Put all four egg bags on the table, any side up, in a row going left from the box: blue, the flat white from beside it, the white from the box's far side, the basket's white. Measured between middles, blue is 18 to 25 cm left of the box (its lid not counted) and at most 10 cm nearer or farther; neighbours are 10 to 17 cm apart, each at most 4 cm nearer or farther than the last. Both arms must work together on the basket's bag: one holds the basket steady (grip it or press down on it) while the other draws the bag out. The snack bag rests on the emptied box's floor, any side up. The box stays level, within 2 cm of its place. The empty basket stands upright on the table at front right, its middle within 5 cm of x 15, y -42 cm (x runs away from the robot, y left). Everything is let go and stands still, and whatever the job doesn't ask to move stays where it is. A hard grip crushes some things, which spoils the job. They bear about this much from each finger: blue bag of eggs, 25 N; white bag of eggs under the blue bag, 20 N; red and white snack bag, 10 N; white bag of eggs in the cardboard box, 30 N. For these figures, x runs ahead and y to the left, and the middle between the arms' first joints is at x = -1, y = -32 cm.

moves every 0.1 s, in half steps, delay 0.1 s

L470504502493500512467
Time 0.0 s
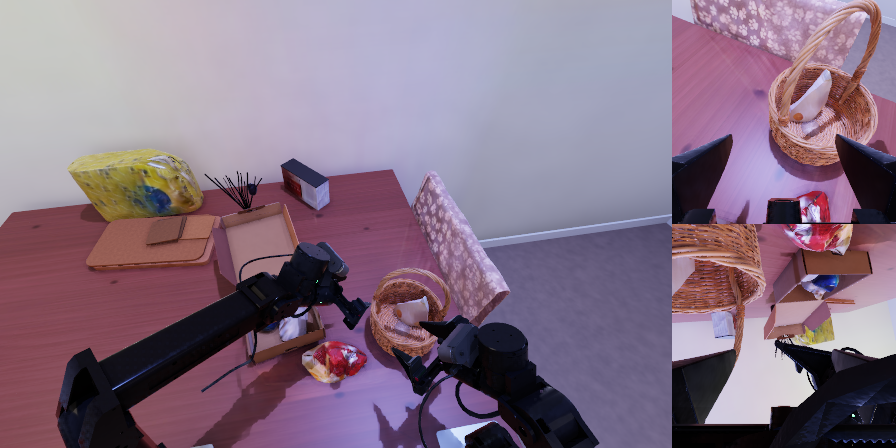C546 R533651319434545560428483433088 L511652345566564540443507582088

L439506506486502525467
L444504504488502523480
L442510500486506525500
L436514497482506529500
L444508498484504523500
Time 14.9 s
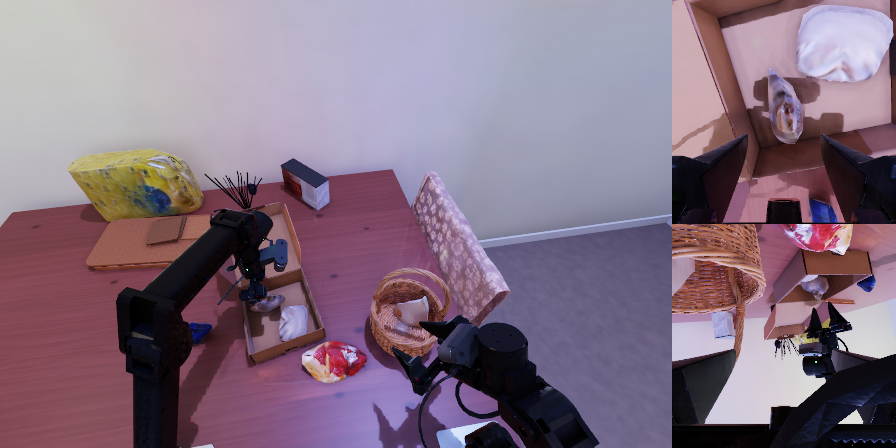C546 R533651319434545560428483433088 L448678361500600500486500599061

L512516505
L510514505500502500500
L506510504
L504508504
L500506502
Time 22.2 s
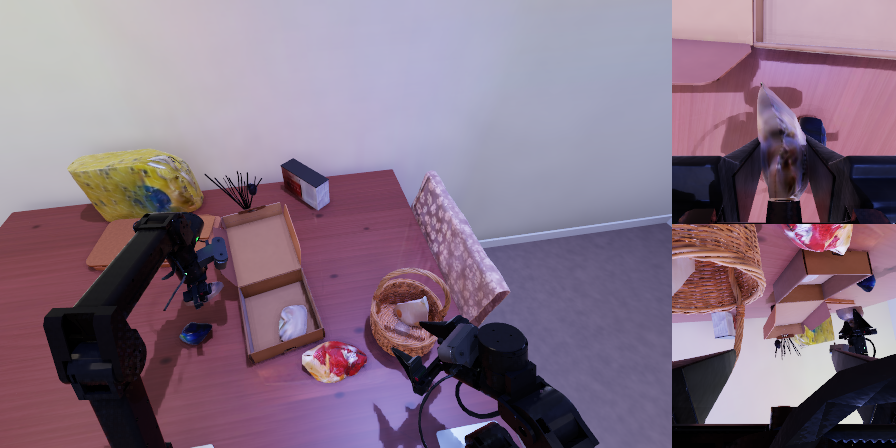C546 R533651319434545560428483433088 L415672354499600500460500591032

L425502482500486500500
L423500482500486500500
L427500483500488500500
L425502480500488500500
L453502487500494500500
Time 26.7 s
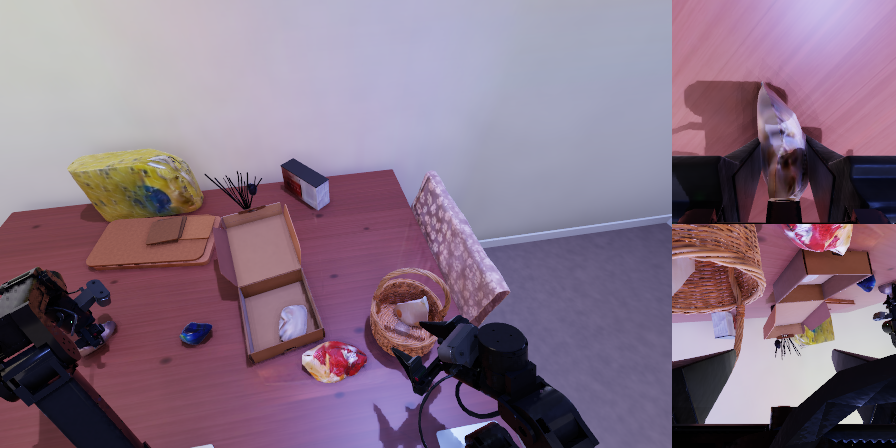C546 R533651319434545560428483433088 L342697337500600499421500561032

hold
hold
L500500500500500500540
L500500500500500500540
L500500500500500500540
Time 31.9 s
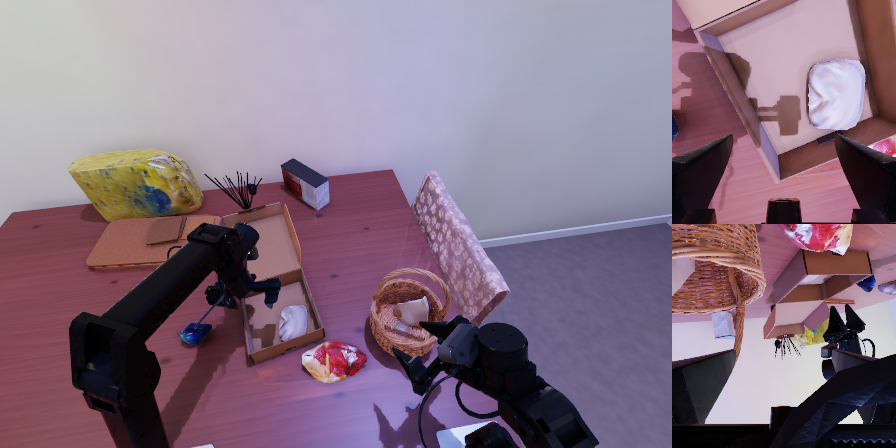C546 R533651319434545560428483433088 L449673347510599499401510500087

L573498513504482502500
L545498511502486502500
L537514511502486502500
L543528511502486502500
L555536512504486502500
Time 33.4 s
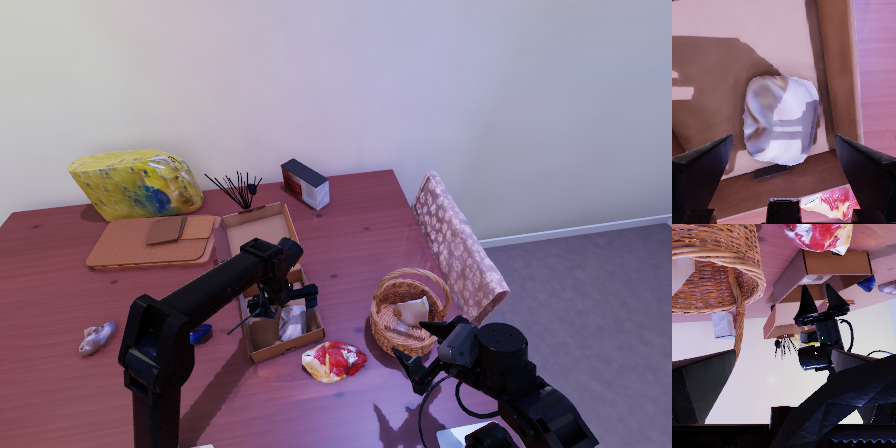C546 R533651319434545560428483433088 L469687349511599500401511488087

L498516506
L498510506
L498504506
L498500506
L498500506
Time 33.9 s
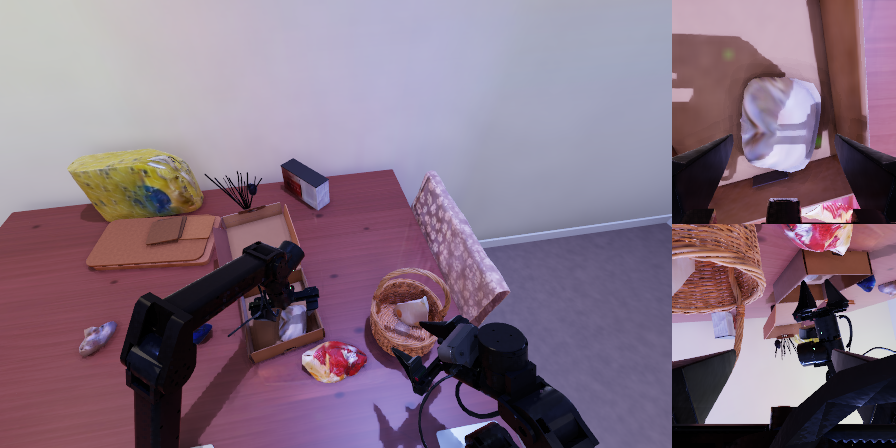C546 R533651319434545560428483433088 L469689349511599500401511488087

L496500506
L496500504
L496500504
hold
hold
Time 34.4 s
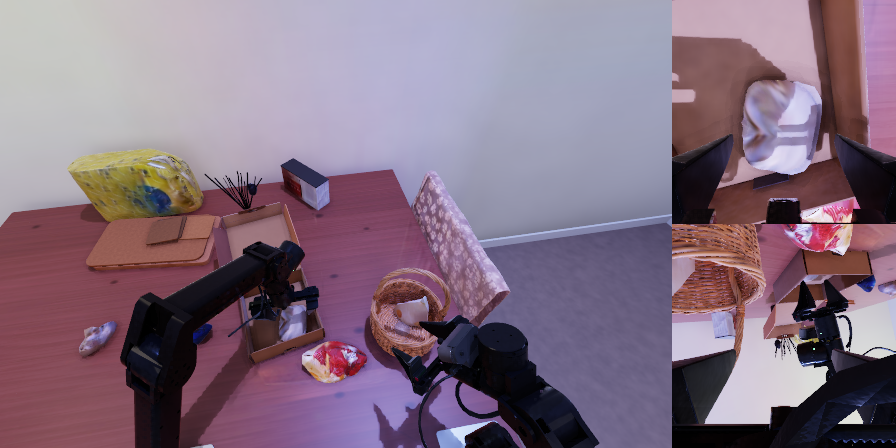C546 R533651319434545560428483433088 L469689349510599501401510487087

hold
L500506500
L502512500
L502514500
L502514498
L502516498
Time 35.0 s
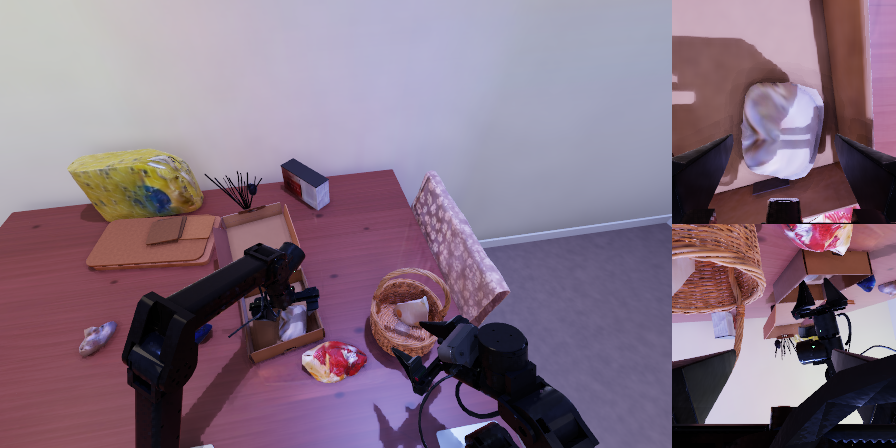C546 R533651319434545560428483433088 L469691350510599501401510487087

L502514498500498500500
L502516500
L502516500
L500514498
L498514498
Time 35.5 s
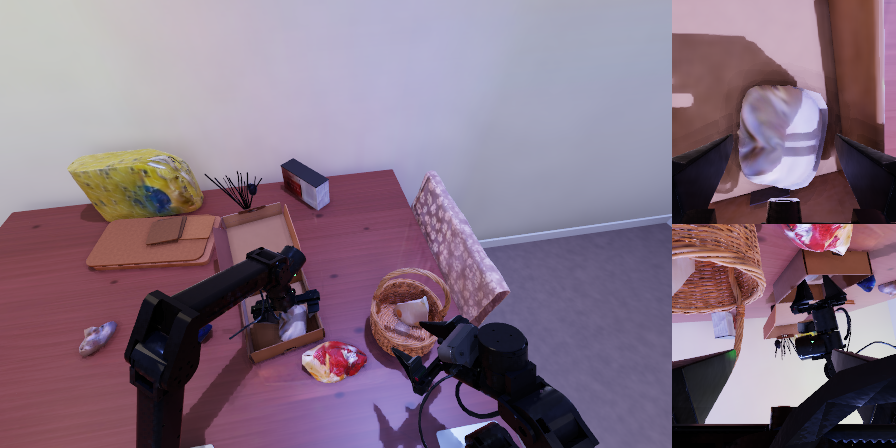C546 R533651319434545560428483433088 L469695350510599501402510486087

L498514498
L498514500
L498516500
L496516500
L496514498
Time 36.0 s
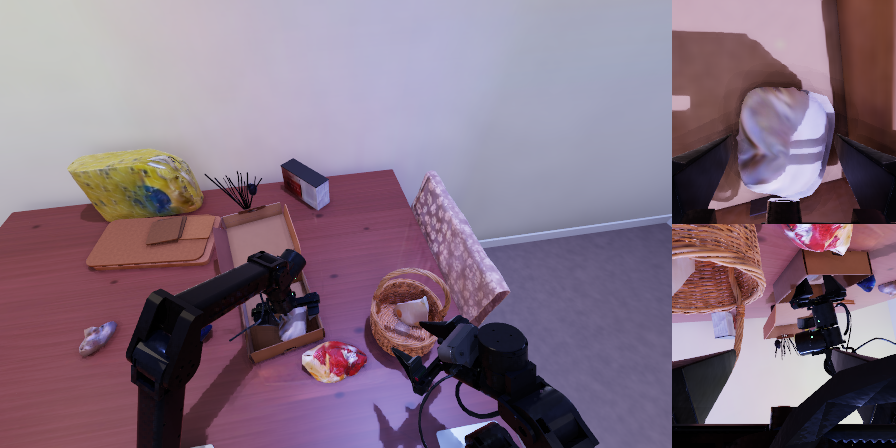C546 R533651319434545560428483433088 L469698349510599501402510486087

L500500500
hold
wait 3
L498500500500500500495
L498498500500500500495
L500498500500500500493
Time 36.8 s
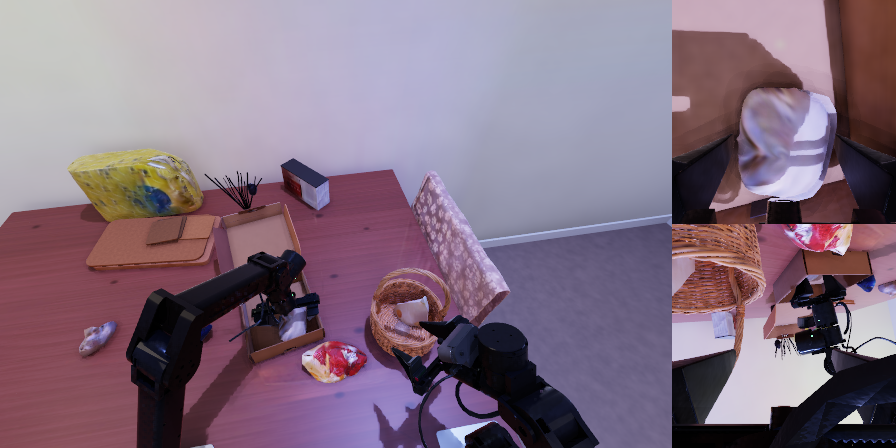C546 R533651319434545560428483433088 L469698350510599501402510486082

L500498498500500500493
L500498498500500500493
L500498498500500500493
L500498498500500500493
L500498498500500500493
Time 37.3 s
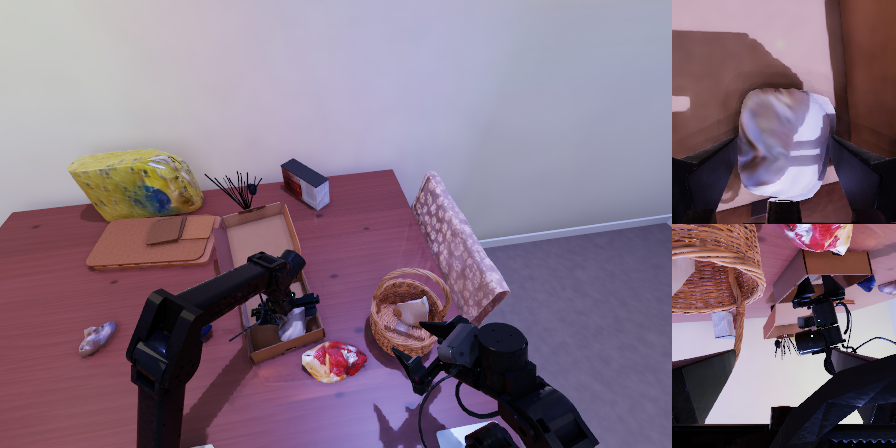C546 R533651319434545560428483433088 L469698349510599501402510486073

L500500500500500500493
L500500500500500500493
L502500500500500500493
L502500500500500500495
L504452500500500500506
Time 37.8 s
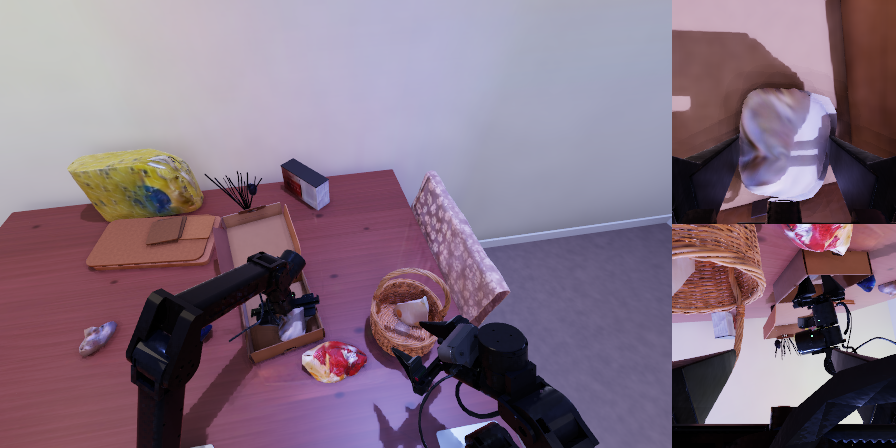C546 R533651319434545560428483433088 L469698349510600501402510486071

L506404500
L494376500502502498500
L480378497500506500500
L451430488496512502500
L429472487496516502500
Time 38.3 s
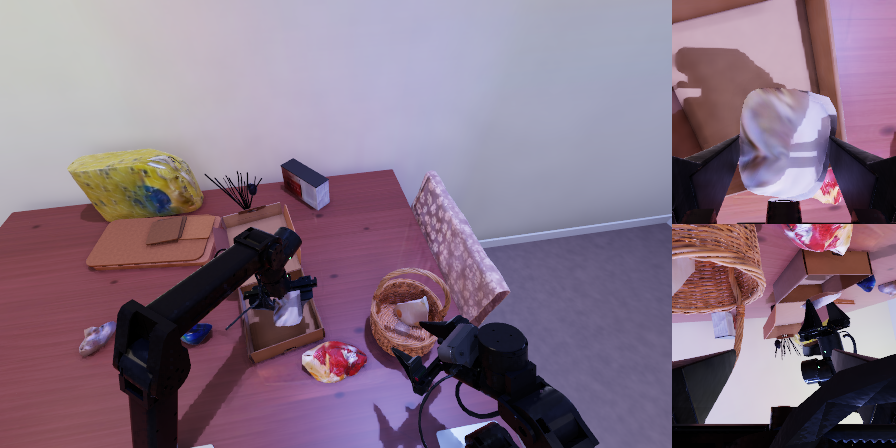C546 R533651319434545560428483433088 L466675349510599502401510489071

L421494488498520500500
L450496494500516498500
L452494496500518498500
L442498494500520498500
L424498492500520498500
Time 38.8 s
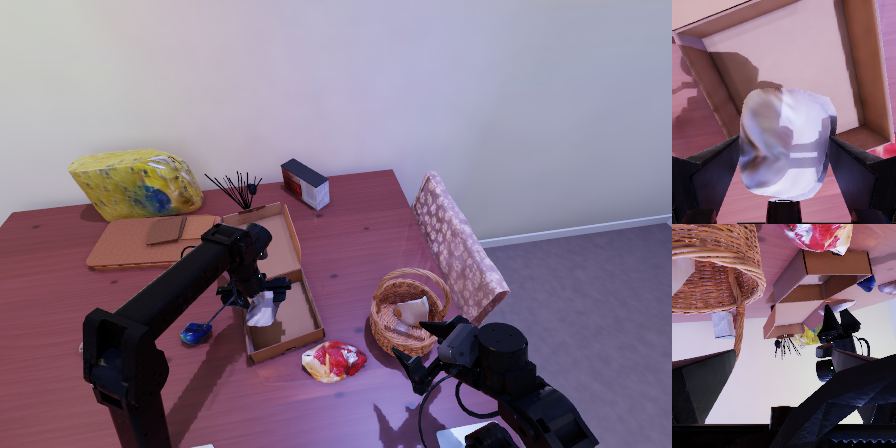C546 R533651319434545560428483433088 L450674347509600499400509501071

L448498496502516498500
L450498494502518498500
L442500494500520496500
L424498494500520498500
L448498496500516498500
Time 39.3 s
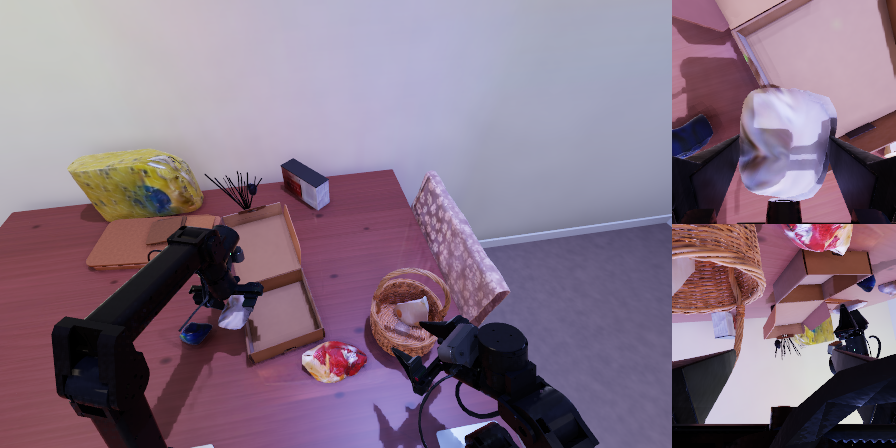C546 R533651319434545560428483433088 L434674346509600498401509512071

L452498493502518498500
L442498492502520496500
L424498492502522496500
L448498496500518498500
L452498494500518498500
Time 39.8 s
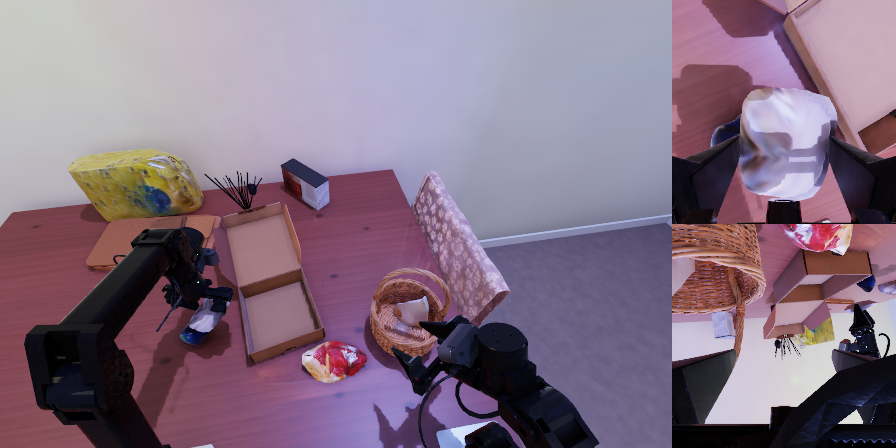C546 R533651319434545560428483433088 L419674344509600497403509524071

L442498494500520498500
L424498494502520498500
L448498496502516498500
L452500496500518498500
L442498496500520496500
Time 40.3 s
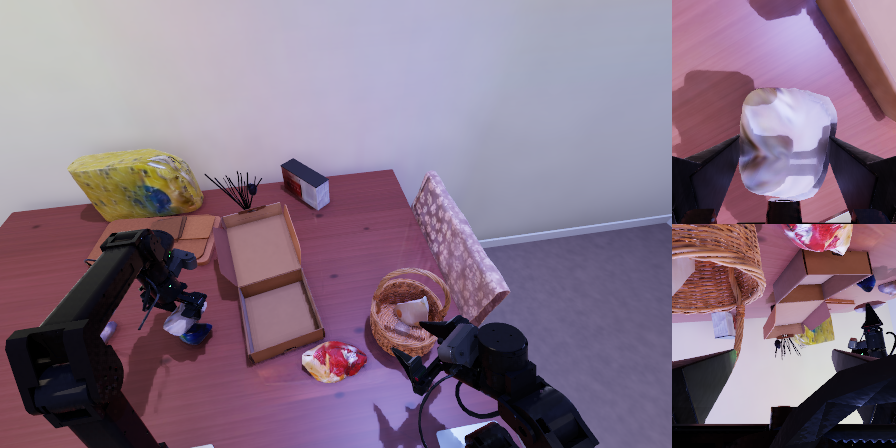C546 R533651319434545560428483433088 L407674342508600496407509536071

L424500492500520496500
L446498494500516498500
L452498496500518498500
L444498496502520496500
L424500492502520498500
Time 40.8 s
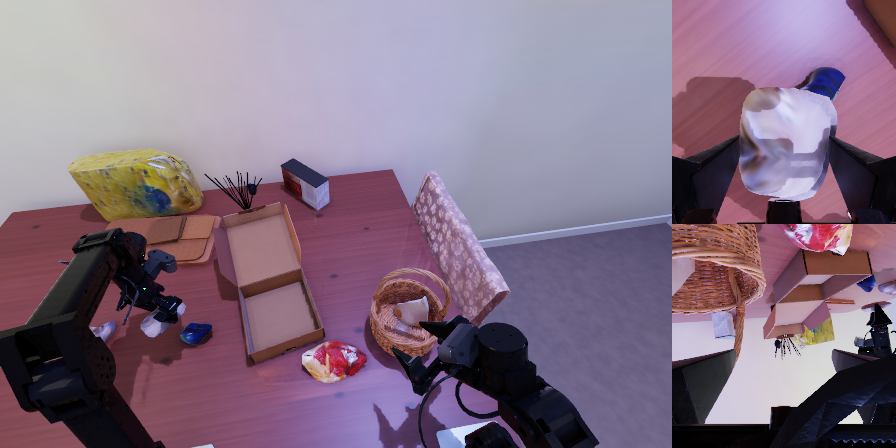C546 R533651319434545560428483433088 L391674341508600495412510547071

L446500494500516498500
L456516497500518498500
L454532497500518496500
L440540496502518496500
L458556497502512498500
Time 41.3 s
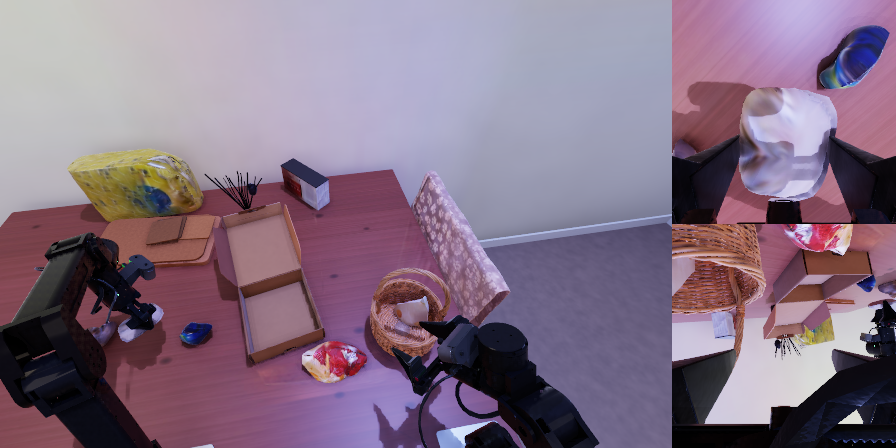C546 R533651319434545560428483433088 L377679339508599494418510557071

L486564501502508498500
L502562506
L499550508
L500534506
L502528504
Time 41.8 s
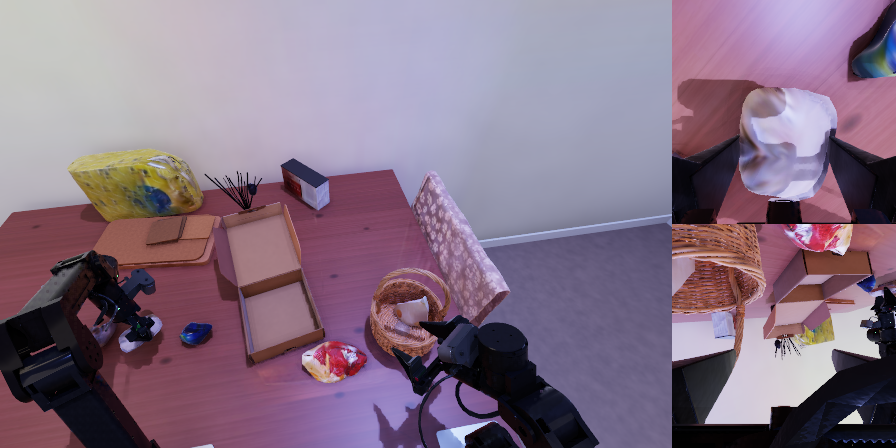C546 R533651319434545560428483433088 L374691338507600493420510559071

L502526502
L502524502
L502520502
L504518502
L504518502
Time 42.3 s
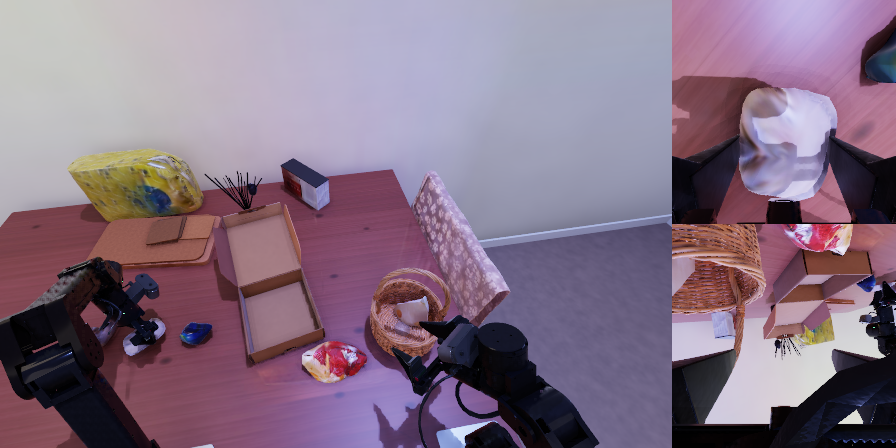C546 R533651319434545560428483433088 L374696338507600494420509560071

L504520502
L504518502
L504510502
L504504502
L504502502
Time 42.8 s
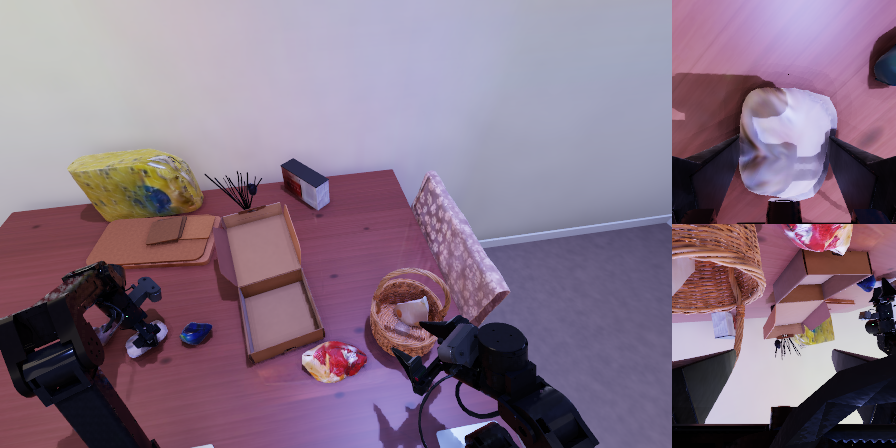C546 R533651319434545560428483433088 L374698338507600494420509560071

L504502502
L504502502
L504502502
hold
hold
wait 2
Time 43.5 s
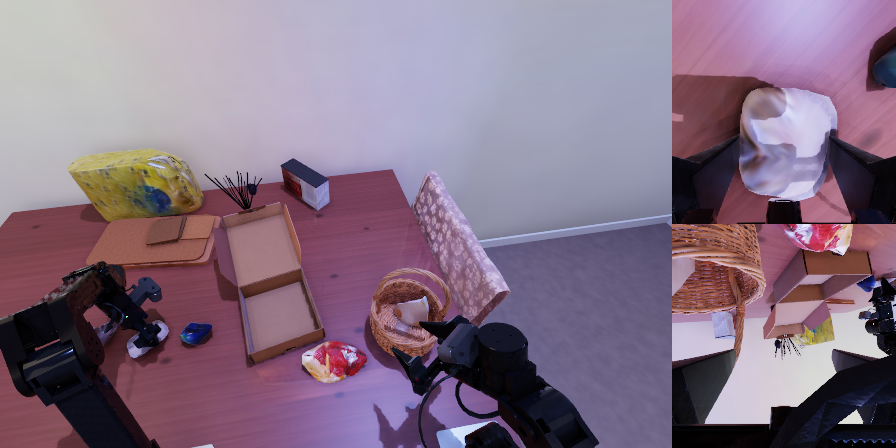C546 R533651319434545560428483433088 L375699339508599494420510560071

hold
R506496504497510514472 L500500500500500500517
R511492511494520526472 L500500500500500500517
R511488513494522530483 L500470500500500500511
R509488513494520528500 L500440500
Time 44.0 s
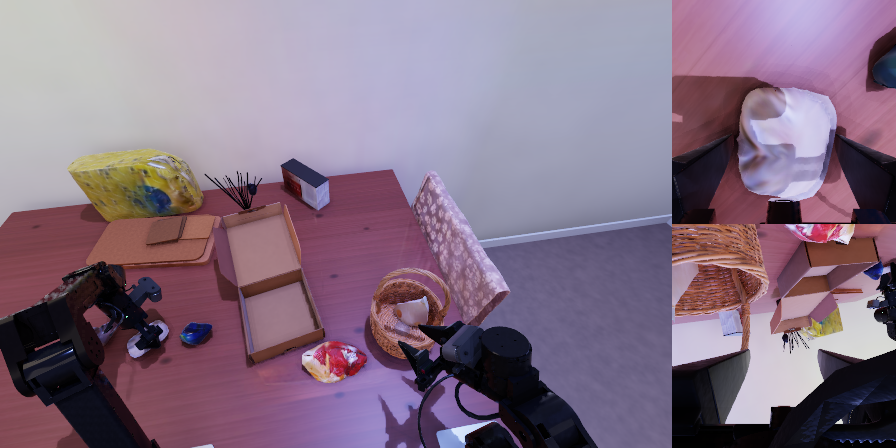C546 R535650320435539565424473440060 L375698339508599494420510560087

R509488511494518526500 L500420498
R507492509497512518500 L502446494
R507492509497514518500 L509450491
R509492511497516520500 L513440493
R513490513496518524500 L514422495500502500500
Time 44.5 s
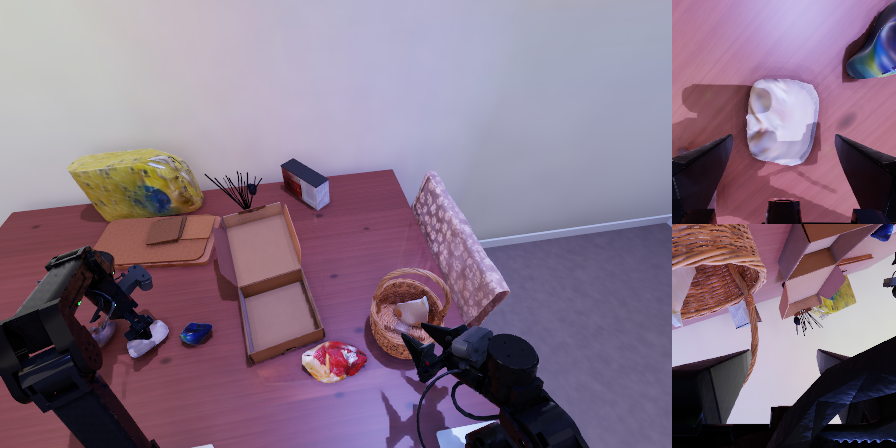C546 R536649322437531571424459450060 L375683339508600495420510560087

R513490513496520526500 L539434493500506498500
R513490511494520526500 L561452488500510496500
R513490511494520526500 L573464489500512496500
R511490513494520526500 L575480489502510496500
R511490513496520526500 L577494488502510496500
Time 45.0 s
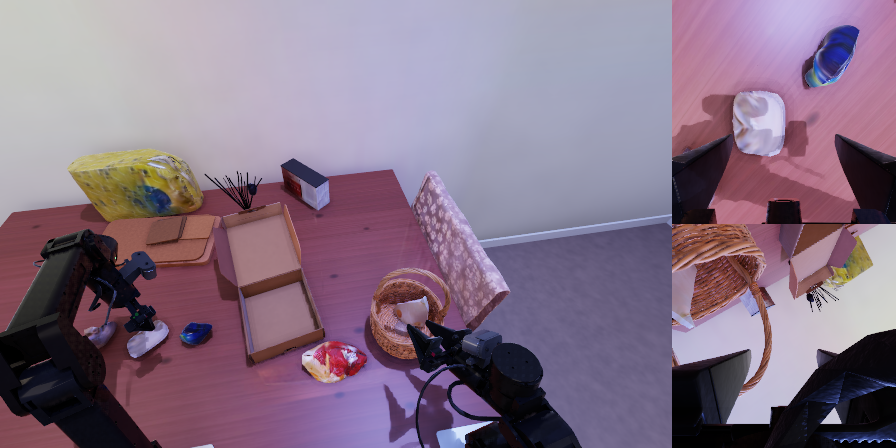C546 R539647324442523578427444462060 L387671338509600496426509567087

R513490513496520526500 L579500492502512496500
R511492509497514518500 L550500498502506498500
R509492509497514516500 L550498496504506498500
R509492509497516520500 L561500492504508498500
R513492511496518524500 L579498494504512498500
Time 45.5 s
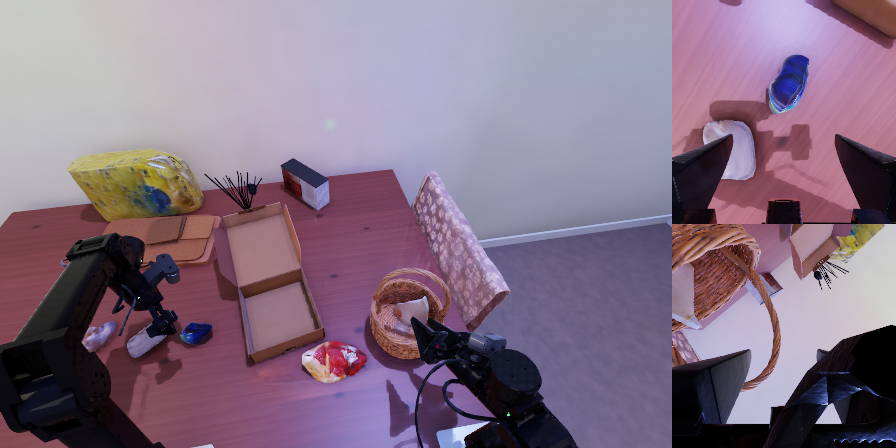C546 R540646326449517584432432472060 L402671336511599497433510573087

R511492509497514518500 L550500498504506498500
R511492509497514518500 L548500496504506498500
R511492509497516520500 L561500494504508498500
R515492511496518524500 L579498494504512498500
R511494509497514516500 L550500496504506498500
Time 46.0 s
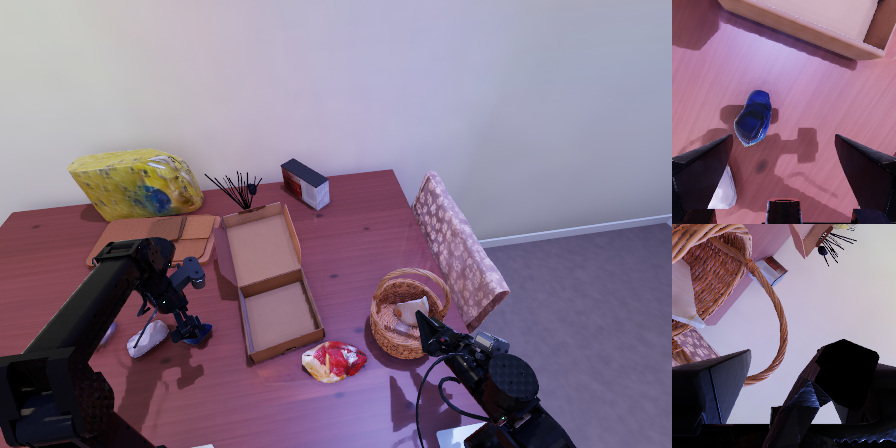C546 R543644328456513589440422482060 L418671335513599499441509580087

R509494509497514516500 L548500496504504498500
R511494509497516520500 L561500494504506498500
R515492511496520524500 L579498494504512498500
R512494507497514516500 L550500496504506498500
R512494507497514516500 L548500496504504498500
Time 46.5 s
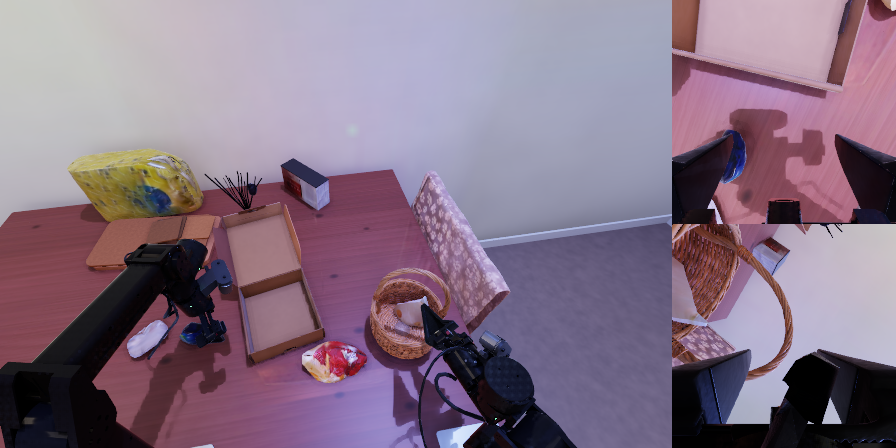C546 R545643330464510593450414490060 L432671333514599500448507585087

R511494509497516520500 L559500494504506498500
R515492511496518524500 L577498494504512498500
R512496507497514518500 L548500496504506498500
R512498507497514518500 L548500498504506498500
R511496509495516520500 L560498498506508498500
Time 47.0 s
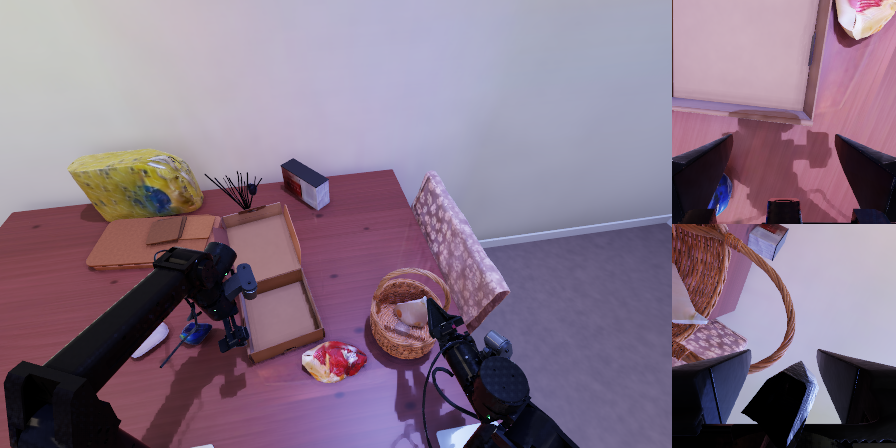C546 R547642331472508596462408497060 L444671332516599501454506588087

R515494511494518522500 L579498496506512498500
R512494507497514516500 L550498500504504498500
R512494507497514518500 L548498500504504498500
R512494507497516520500 L560498498506506498500
R513492509496518524500 L578498498508512499500
